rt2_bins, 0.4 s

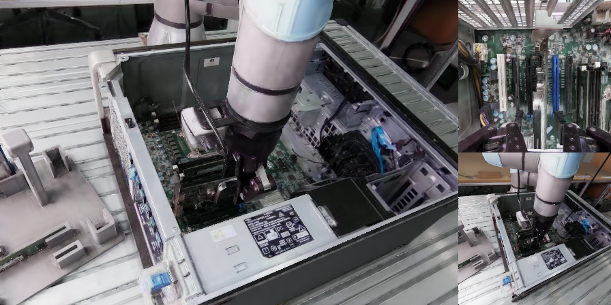R 476 -74 79, -2 3 -100, -100 3 2, 41. Camera 717 -272 491, -55 39 -74, 41 90 16

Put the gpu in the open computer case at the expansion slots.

0 128 128 162 127 127 128 128
